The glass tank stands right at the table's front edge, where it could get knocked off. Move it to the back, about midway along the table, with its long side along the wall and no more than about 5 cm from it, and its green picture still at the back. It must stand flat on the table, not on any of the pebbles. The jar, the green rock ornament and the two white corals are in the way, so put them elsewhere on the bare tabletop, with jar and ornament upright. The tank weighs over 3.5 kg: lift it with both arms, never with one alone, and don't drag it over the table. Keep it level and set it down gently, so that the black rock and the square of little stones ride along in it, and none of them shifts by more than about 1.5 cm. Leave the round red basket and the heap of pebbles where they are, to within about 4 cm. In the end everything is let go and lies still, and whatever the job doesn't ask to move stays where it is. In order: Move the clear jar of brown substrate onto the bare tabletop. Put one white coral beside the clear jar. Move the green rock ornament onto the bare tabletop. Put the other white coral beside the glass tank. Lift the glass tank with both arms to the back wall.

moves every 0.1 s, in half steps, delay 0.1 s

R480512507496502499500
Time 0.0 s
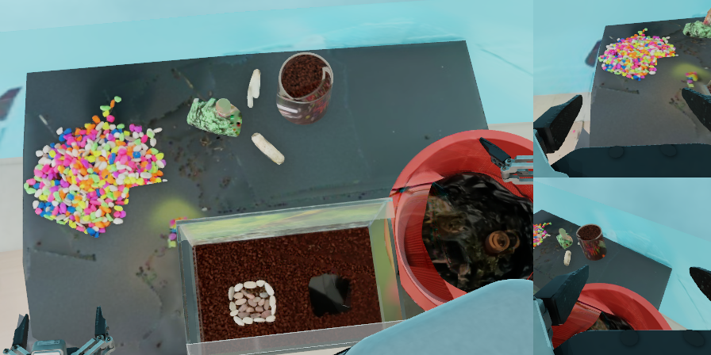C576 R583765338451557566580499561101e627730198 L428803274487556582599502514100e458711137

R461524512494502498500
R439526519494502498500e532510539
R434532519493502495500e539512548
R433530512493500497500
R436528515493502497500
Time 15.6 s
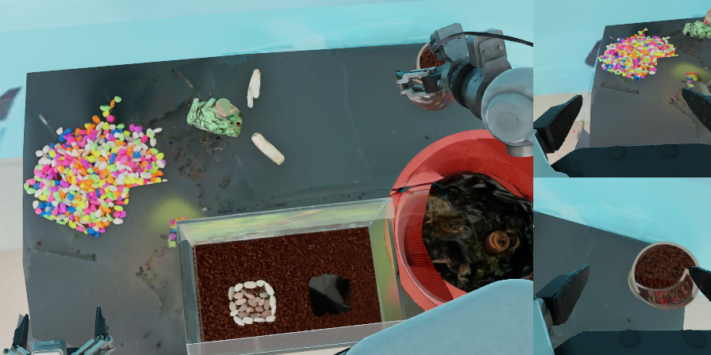C576 R560802370479585549592499540100e654708294 L428803274487556582599502514100e458711137

R462514481496492499500
R463516479496492499500
R452522474495490496500
R434526465493488495500
R464516481497492497500e478510523
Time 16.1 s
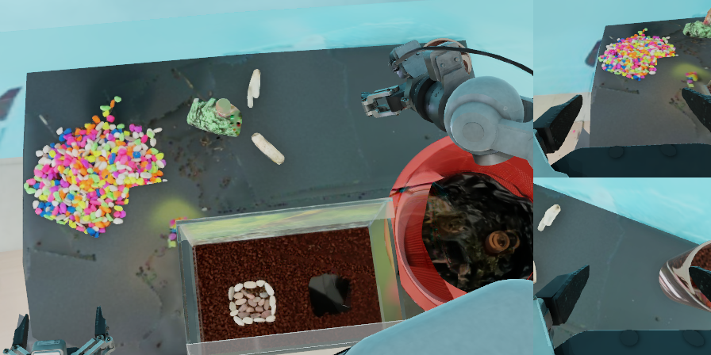C576 R546806363477587544587498549100e647718296 L428803274487556582599502514100e458711137

R464516481496492499500e478504528
R456522476493490495500
R435526463491486494500
R463516479497492497500
R464518481496494499500e474502526
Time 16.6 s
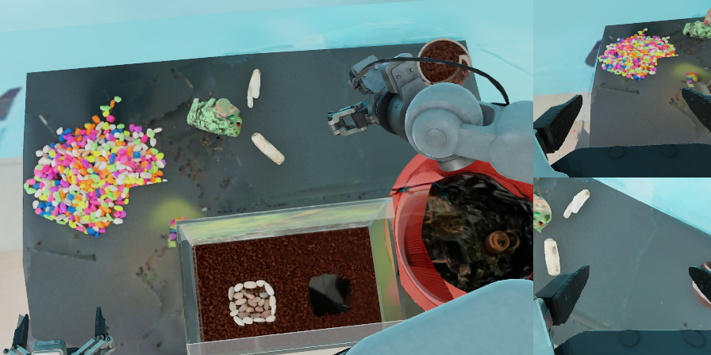C576 R534809358476589539583498556100e639723302 L428803274487556582599502514100e458711137

R454524475495492496500e463504535
R437526469495488496500
R465518480497492497500
R467520480495492496500
R455524478495490496500e456500534
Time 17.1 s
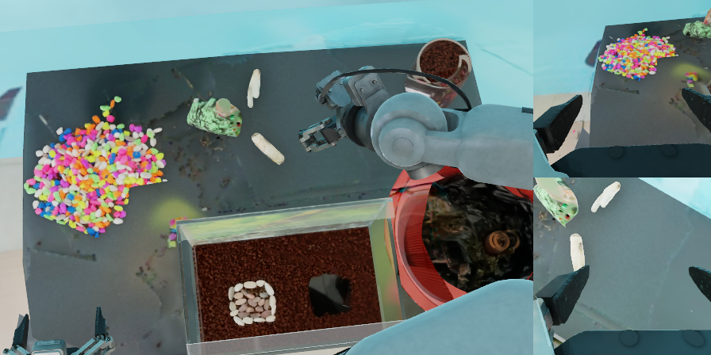C576 R524814353475591534579498562100e630726308 L428803274487556582599502514100e458711137

R438528467493488497500e444500542
R468518483497492497500
R470520484497492497500
R466524482496490494500e460494529
R459524477493490495500e455488536
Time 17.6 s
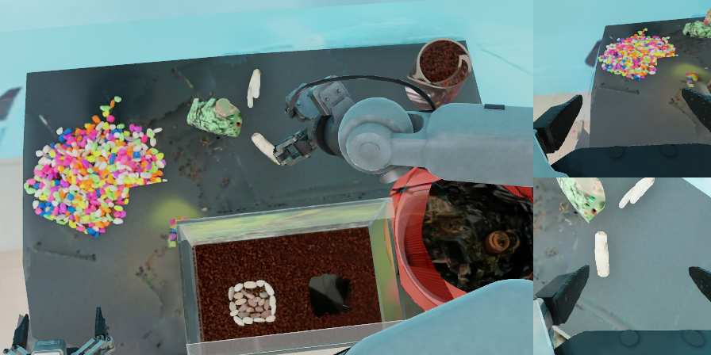C576 R511819346474592528573500568100e621727314 L428803274487556582599502514100e458711137

R472518489497492497500
R482516491497494497500
R485516488497494497500e476484523
R487514490e476476529
R491512494
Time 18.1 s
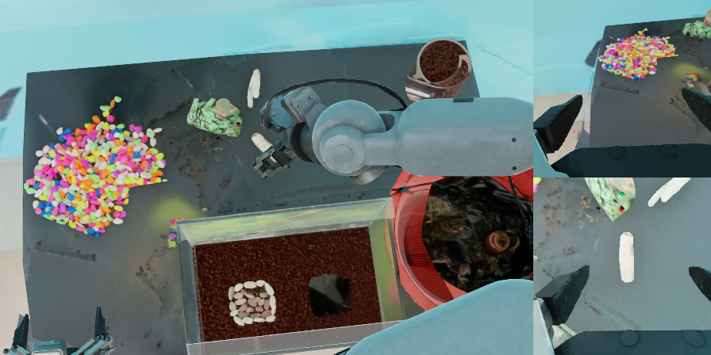C576 R505822344474593525569500572100e613724320 L428803274487556582599502514100e458711137

R494510493499496497500
R494510493e481480520
R493510495e480474524
R495508496499496497500
R496508494
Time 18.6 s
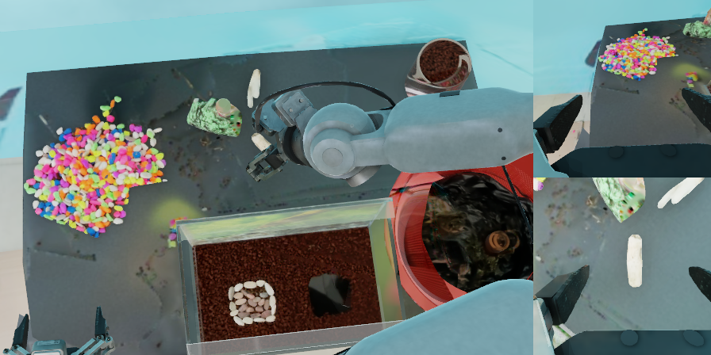C576 R502823343474594523568500574100e609721324 L428803274487556582599502514100e458711137

R499508497
R501506496e493490508
R503506497e494490509
R503504499
R503504497
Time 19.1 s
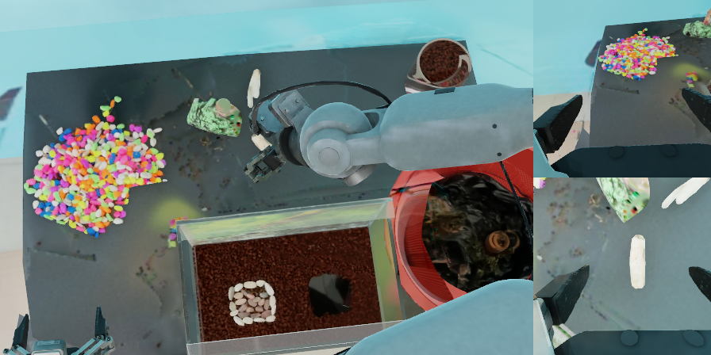C576 R502824343474594523567500574100e607719326 L428803274487556582599502514100e458711137

R503504497
R503504497
R503504497
R503504497
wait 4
R499516502500500500460
R499528504500500500460
R499532504500500500460
R499520504500500500474e483490510
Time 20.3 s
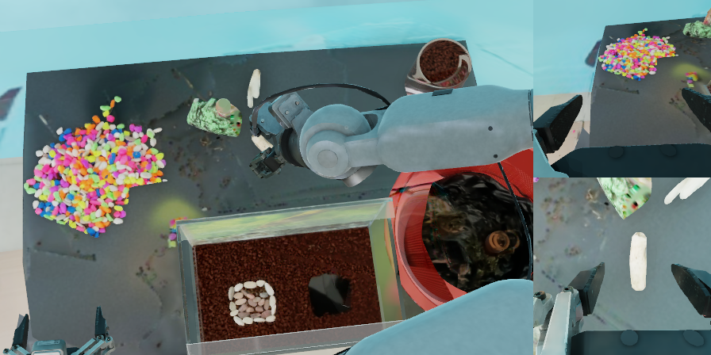C576 R502828343474594523567501574060e606720326 L428803274487556582599502514100e458711137

R499516504501500498486e481486514
R497512507501500498494
R496512505
R497512503
R497512501
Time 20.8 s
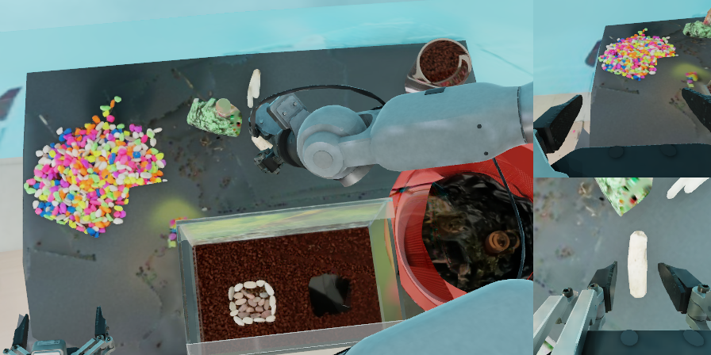C576 R502831344475594522568500574046e603719327 L428803274487556582599502514100e458711137

R497512501e488490508
R497512503e486488509
R499506504
hold
hold
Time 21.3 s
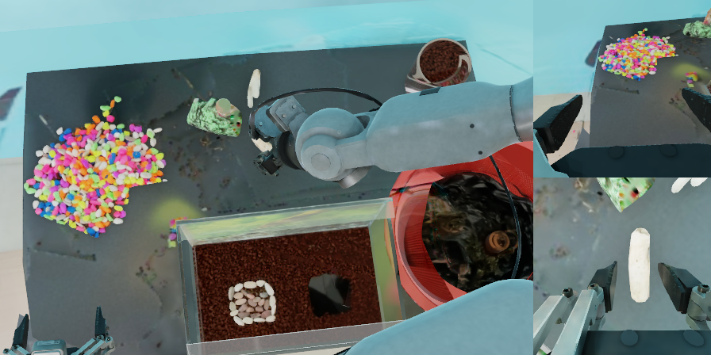C576 R502834343475594522567500574046e601718328 L428803274487556582599502514100e458711137

R497498503
R497498503
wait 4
R498498499502500501460
R500498500502500501460
R501500498500498500465
R501502496500498500481
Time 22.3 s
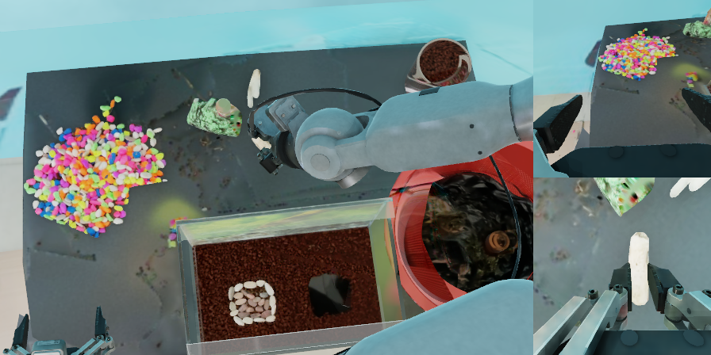C576 R501834344475594523567500574020e602718328 L428803274487556582599502514100e458711137

R501484498500500500481
R503466499500500500481e504474512
R498446499e509464516
R497438501
R499462497
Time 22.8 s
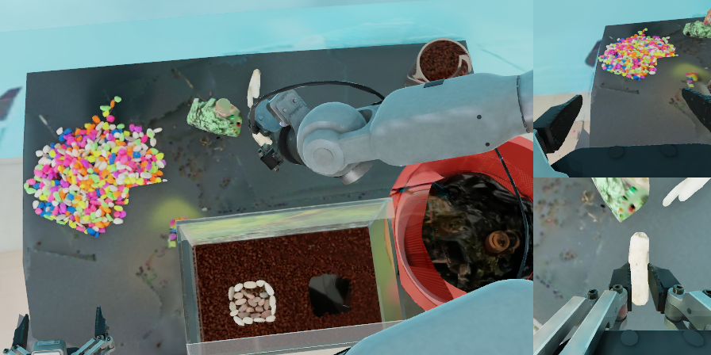C576 R502825344475594523567500574020e603714330 L428803274487556582599502514100e458711137

R497484497
R501498496
hold
hold
R524500505498510499490
R546500514498518499490
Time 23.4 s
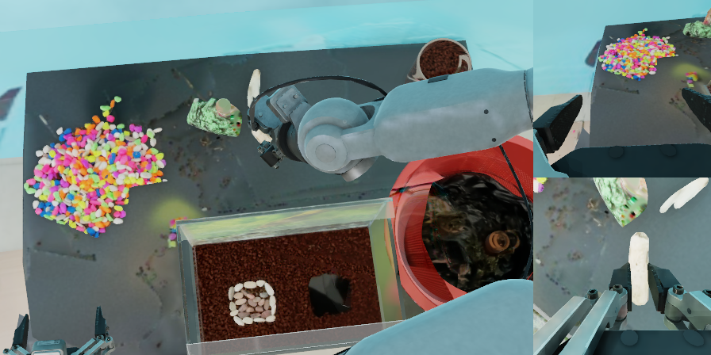C576 R503823345475594523569500572020e606712330 L428803274487556582599502514100e458711137

R563500521500524500490
R565498520500526500490
R562498516500524500490
R562498518500524500490
R566500518500526500490
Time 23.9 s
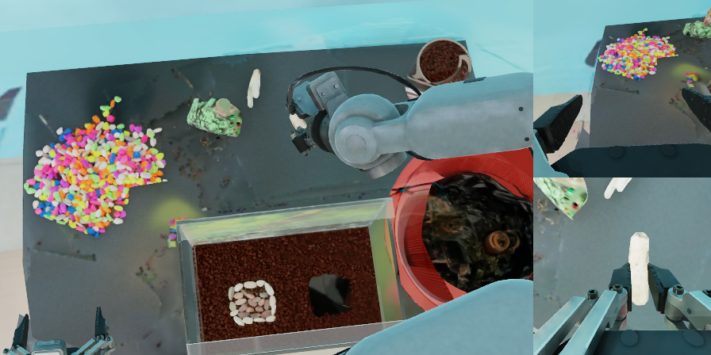C576 R519823351481594529583500555020e616711326 L428803274487556582599502514100e458711137

R565500520500526500490e548508472
R564500517497526501490e549510470
R565498520499528502490
R565498520500526500490
R564502517500526500490
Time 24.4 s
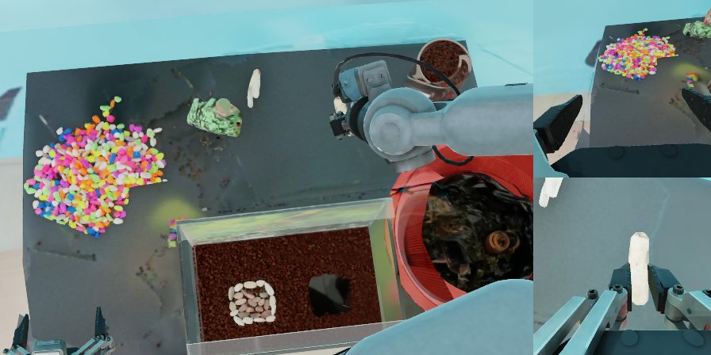C576 R537823356489594532594500534020e626711321 L428803274487556582599502514100e458711137

R567504520500528500490
R562506518500524500490
R543520515500516500490e519512480
R529530509498510499490e509520484
R524532505498508499490
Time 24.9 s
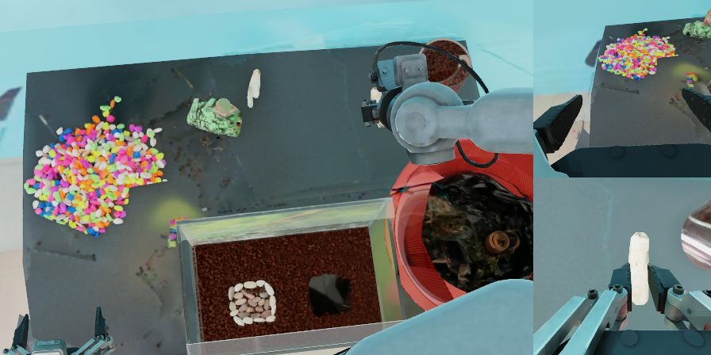C576 R549826360494594533599500517020e632711317 L428803274487556582599502514100e458711137

R515520506500506500490
R507520503
R502520501
R503520499
R504518500
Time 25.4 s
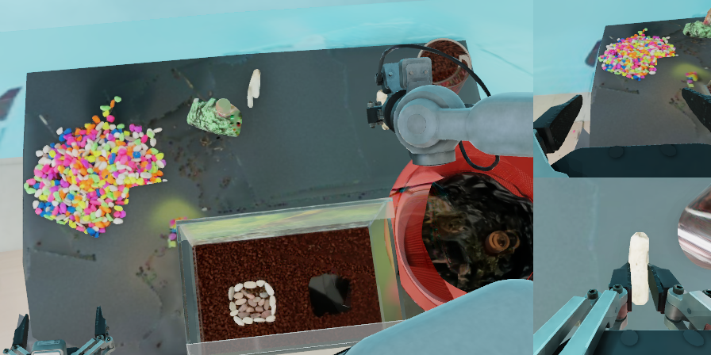C576 R551830361495594534599500514020e632713316 L428803274487556582599502514100e458711137

R502516501
R502514501
R503514499
R503514499
R501510498
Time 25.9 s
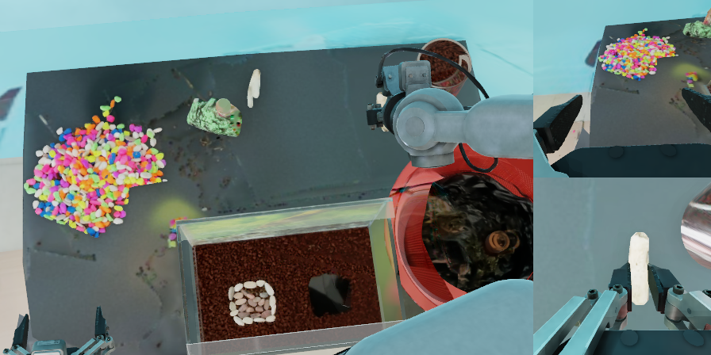C576 R551833361495594533599500514020e631714316 L428803274487556582599502514100e458712138

R500506500
hold
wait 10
R501502498500500500521 L508502523496504500460
R501502498500500500521 L514504546493508501460
R501488498498500499519 L519498570493514501464
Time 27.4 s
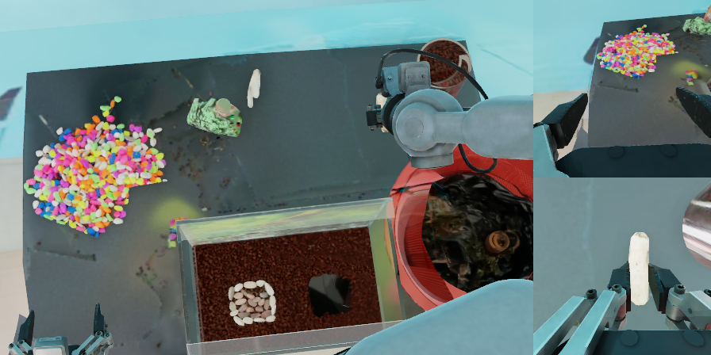C576 R551834361495594534599500514034e631714316 L429804277489559580599502512071e455714140

R501472498496500499506 L522502575492514503484
R499460504 L522500575492514503494
R494446500497500501500 L526500575493514501500
R495436491494500500500 L525500577492514503500
R492426493493500501500 L526502575490514503500
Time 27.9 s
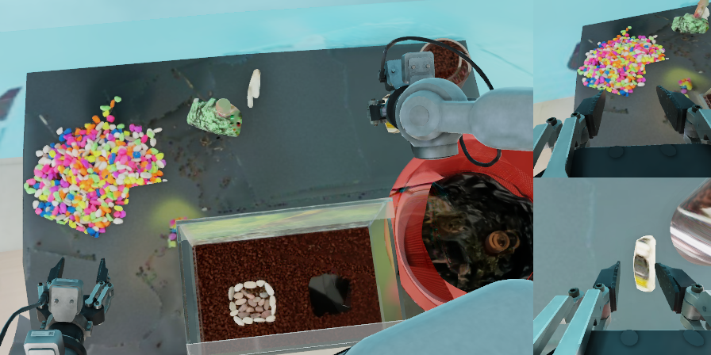C576 R552824360497596529599499514040e634711316 L435805295497566575600505500055e444723152

R493452497e516490493 L515498549496510500500
R494456487497498501500e514496491 L518498548496510500500
R497450464494498500500 L525508555490512503500
R492434460492500499500 L534502572492514503500
R489456478 L519498549495510502500e462510552
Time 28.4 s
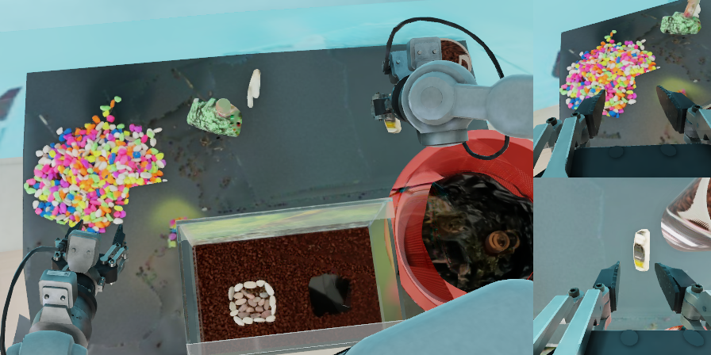C576 R552810354498597524599499513040e637706315 L440807308503572570599506489055e437731166

R488456480497498501500 L525500546496510500500e461506555
R496448466494500500500 L527506552490512503500
R490434460493500501500 L539506565490514503500
R492458477 L525500546495508502500
R493458475497498501500 L528500543496508500500e471504562
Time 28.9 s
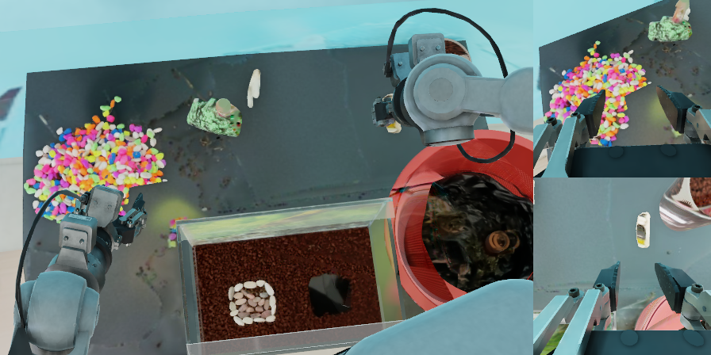C576 R550799347497598519599500514040e639702315 L447807320508576564598506480055e429735182

R497448464496500499500 L536506551491512501500e447484584
R490434461496498500500 L540506561490516504500
R493458475 L520502540494510504500
R493464474497500501500 L525504536492510503500e451460580
R496458455494500500500 L537508543488512504500e445446605
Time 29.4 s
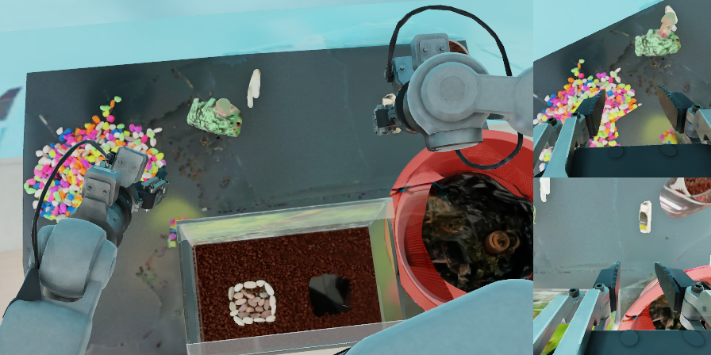C576 R550788339499599515599499513040e641699315 L456809331514581557596504471055e420731201

R489448446493498501500 L542504558491516507500
R493466469e498476510 L524502537496510505500
R493478463496500500500e493478512 L529506535494510504500e484466578
R497482443493500497500 L541508542490512503500e485454602
R490480427490498498500 L551502557490514504500
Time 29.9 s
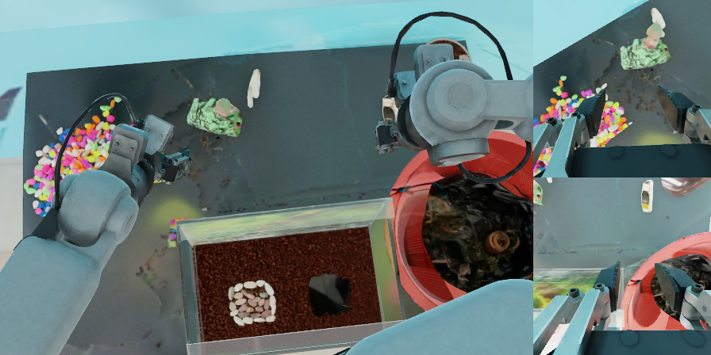C576 R549780327499600509599500513040e640696316 L467810341518585549592503461055e413722223

R493488454 L525502536494508504500
R494498457496498500500 L526504532494508504500
R494504439496500500500e487492512 L540510535490510503500e511462586
R493510420492498499500e483494517 L555502550492514503500
R497506449 L523500533496510505500
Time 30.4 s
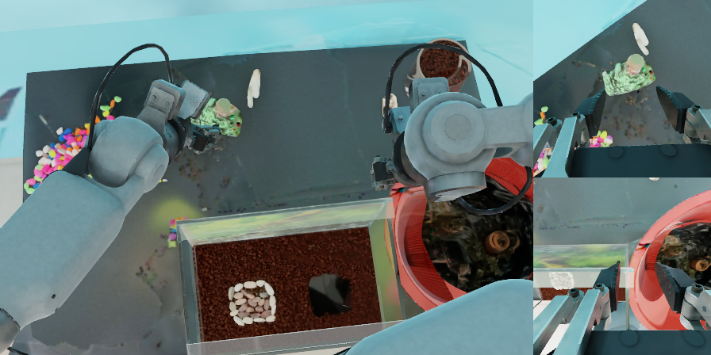C576 R547779312499600503599500513040e638696318 L478811351521589541588502452055e415714245

R500506457496498499500 L515504521495506502500e510468549
R502506451496500499500 L515506517495504502500e510466549
R501508444494500500500 L519500523497506503500
R501506455e489490513 L513502516
R501506466496498499500e488482515 L510502513497504501500
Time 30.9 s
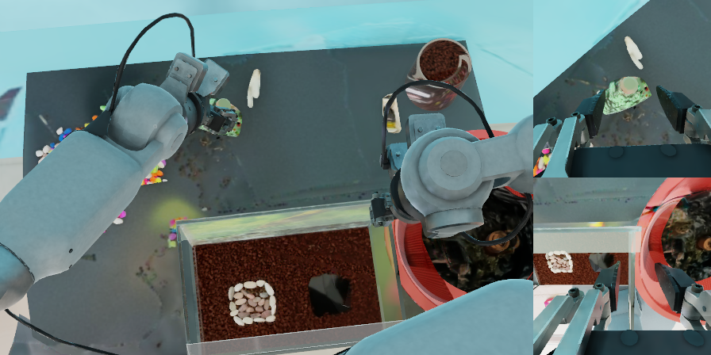C576 R547781301500600500599500513040e636696320 L482812356521590538586501449055e418708257

R502502473 L507502505e505464530
R502502479497500501500 L499500504e500456528
R501502481 L491500501
R502504484e493488508 L496502500
R502504484498498499500e489484511 Le503470519
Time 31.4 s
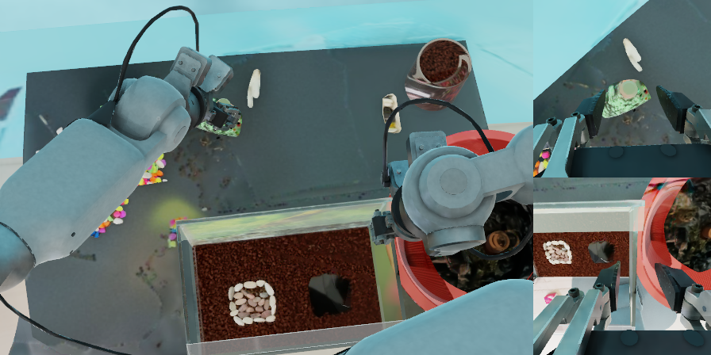C576 R547782296500600498599501513040e634695322 L483812356521591536585501448055e419703261

R503502488 Le504462523
R501502487498500499500 L493498501
R501502487 L495500502
R499500491 Le504480512
R500500496e496490505 Le504480512
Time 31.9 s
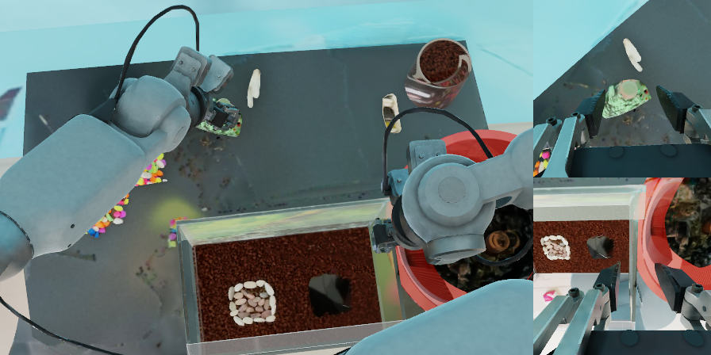C576 R548782293500600497599500513040e633693323 L484812356522590536585500448055e419698264

Re496490505
hold
hold
hold
L503512503
L504524506
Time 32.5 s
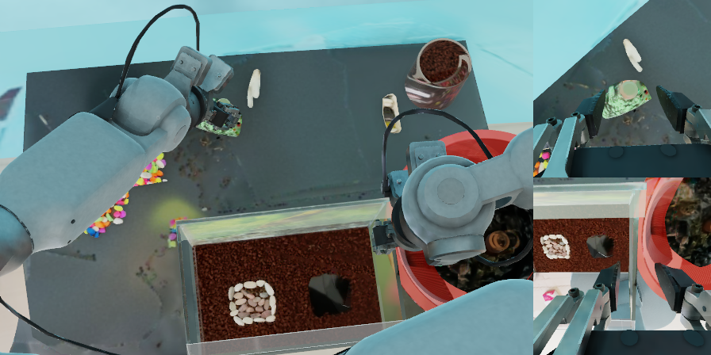C576 R548782293500600497599500514040e632692324 L483812357522590537585501448055e420696266

L506530502
L503520499e512488520
L503516499e513480522
L497514503
L499516502
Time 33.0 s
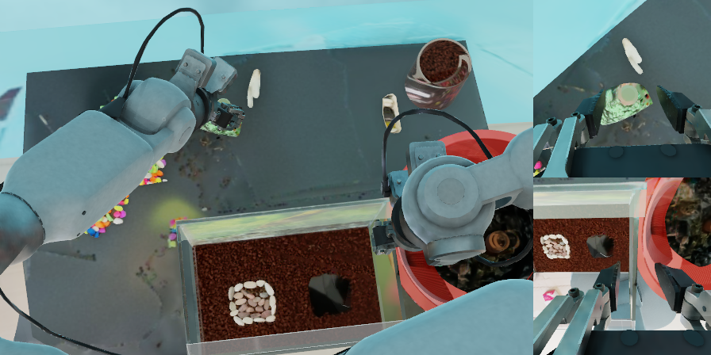C576 R548782293500600497599500514040e632692324 L484817358521591537585501448055e423696270

L504516501
L505518498e513496516
L503518499e513492516
L498510499
hold
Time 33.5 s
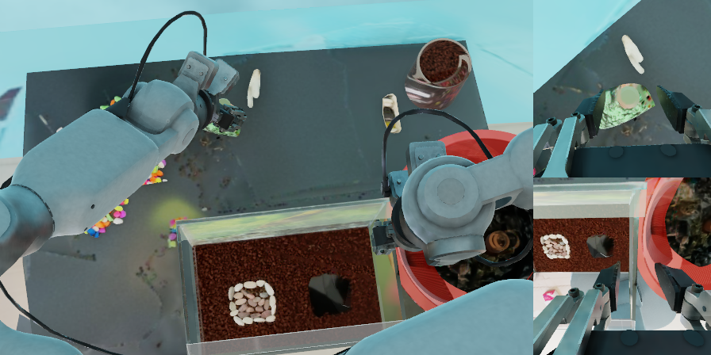C576 R548782293500600497599500514040e632692324 L484821358521591537585501448055e425696272

hold
hold
L502500501500500500460
L502500501500500500460
L500500500500500500460
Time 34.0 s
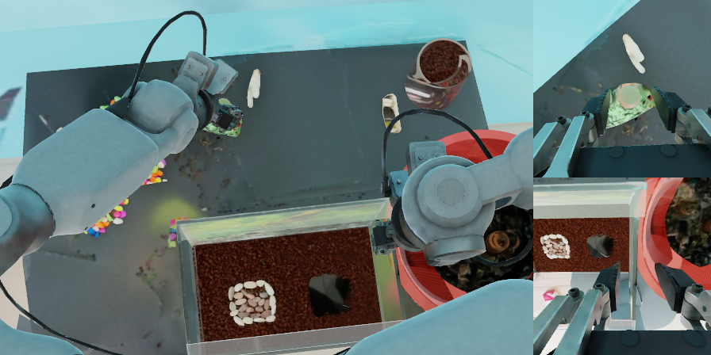C576 R548782293500600497599500514040e632692324 L485821358521591537585501447026e426695272

L500500500500500500474
L500482500500500500479e500476506
L500466500500500500479e496462505
L500446504502500501479
L500440500
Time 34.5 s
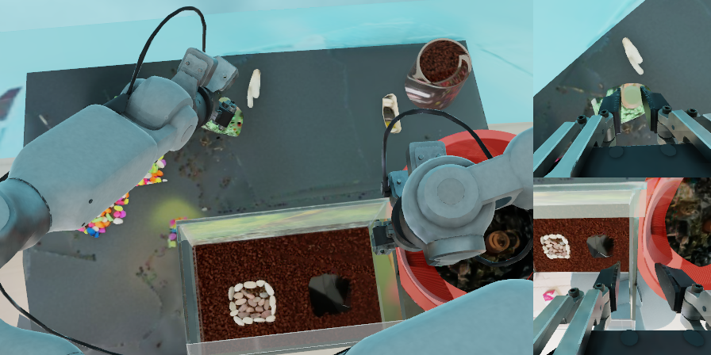C576 R548782293500600497599500514040e632692324 L485815358521591536585501448021e425691273

L497460501
L500482504
hold
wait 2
L482498480500498500490
L462498461500494500490
